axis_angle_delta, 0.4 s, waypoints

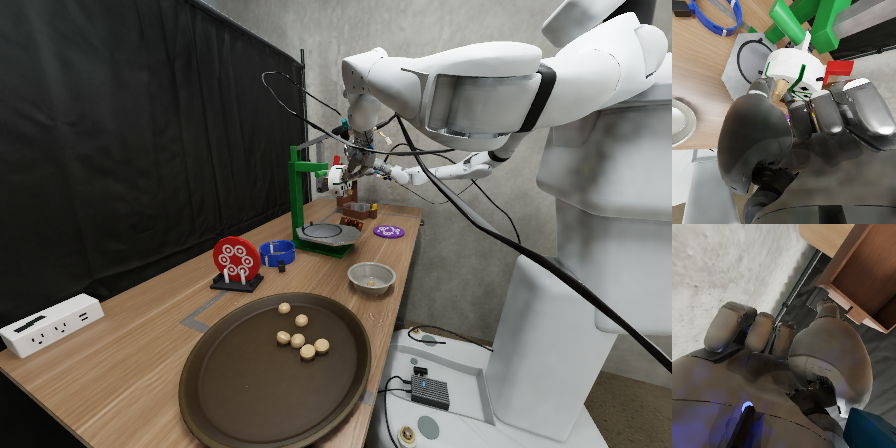R 657 -559 233, 85 -17 -49, -42 34 -84, 50, tips -25 -126 246, -21 -187 247, -3 -140 142, 17 -141 135, 35 -148 125. L 525 36 284, 76 -8 -65, -11 -99 0, 16, tips -56 152 220, -57 180 223, -30 149 127, -9 151 124, 10 157 116. Camera 279 780 407, 33 -88 -34, -94 -35 -1

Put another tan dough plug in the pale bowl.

right position: -2.1 0.8 -0.2; rotation: 0.26 0.96 0.07 0.3; gripper: 5.3; thumb: 0.0 0.0 0.0; index: 0.0 0.0 0.0
left position: 0.0 0.0 0.0; rotation: 0.20 -0.98 -0.08 0.1; gripper: 0.0
